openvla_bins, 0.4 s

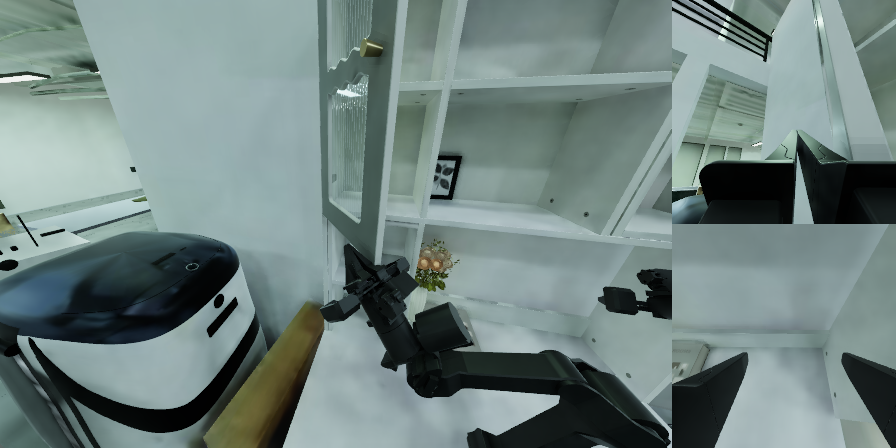R 787 216 562, 19 26 95, 97 10 -22, 86. L 24 49 384, -48 -85 21, 75 -27 61, 0. Camera 718, 1 -92 -39

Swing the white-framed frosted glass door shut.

128 128 128 128 128 128 254 146 125 133 123 133 127 0
